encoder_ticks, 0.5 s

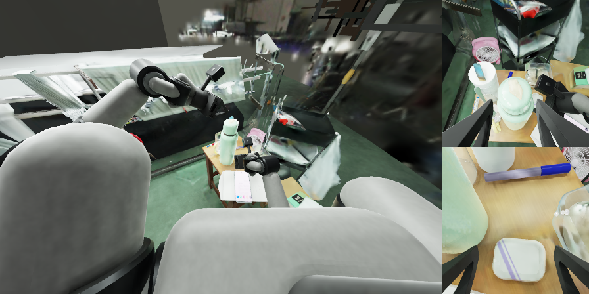R joints 23 6 -21 -142 0 75 12, 473 -75 49, 69 11 -72, 16 -99 0, 75. L joints -29 54 -8 -142 71 62 -9, 487 45 329, 45 -70 -56, -84 -54 0, 44. Torso joints 300. Base. Camera 63 57 556, 70 -2 -71, -1 -100 2
2313,2120,1806,431,2053,2900,2190,75,1714,2668,1956,431,2859,2750,1945,44,300,0,0,2048

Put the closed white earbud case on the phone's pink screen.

2339,2102,1807,467,1956,2855,2112,77,1714,2668,1956,431,2859,2750,1945,45,300,0,0,2048
